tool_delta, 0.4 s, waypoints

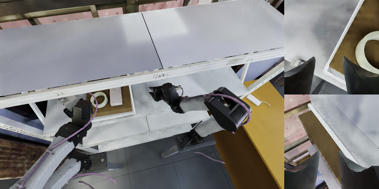R 60 732 437, -39 52 76, 10 84 -53, 33. L -337 667 272, -55 45 70, 78 -1 62, 47. Camera 813, 0 88 48, 100 0 0

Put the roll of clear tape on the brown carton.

R500500500500500500499 L502445473499496502501
